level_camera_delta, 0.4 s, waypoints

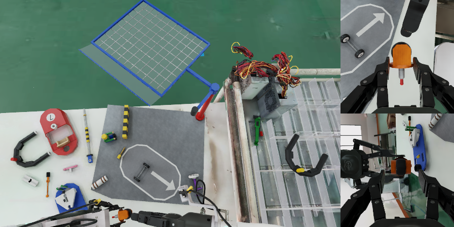R -77 739 -80, -95 28 12, 29 96 1, 55. L -132 751 -81, 61 79 7, 19 -6 -98, 38. Camera 918, 4 94 34, 100 -4 0

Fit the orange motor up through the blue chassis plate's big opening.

R474508505500500500497 L500500500500500500462
